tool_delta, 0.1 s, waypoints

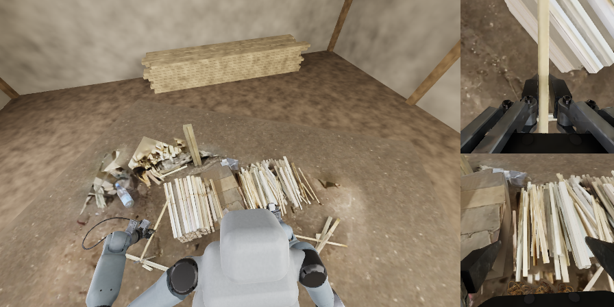R 217 1226 508, -17 57 80, 98 1 21, 101. L -509 1130 307, 13 90 41, 95 1 -32, 11. Camera 1472, -2 78 63, 100 3 0

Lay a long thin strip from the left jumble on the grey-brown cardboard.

L556533524503504493489
